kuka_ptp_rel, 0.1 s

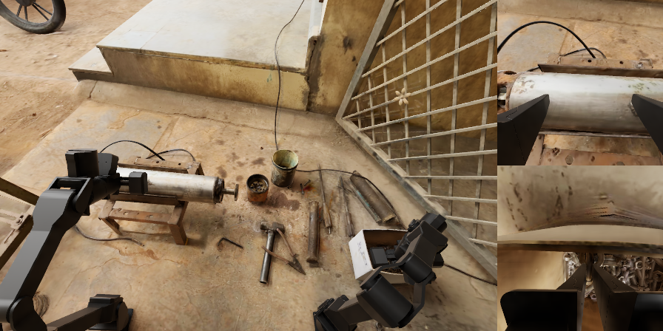R joints -52 90 59 -50 11 129, 162 -565 67, -4 -24 -97, 2 97 -25, 5. L joints -1 69 73 -45 0 0, 346 302 272, 75 -2 -66, -3 -100 0, 86. Camera -68 -68 863, 62 0 -78, 1 -100 1

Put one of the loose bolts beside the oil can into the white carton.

R: GRIP(27.0)
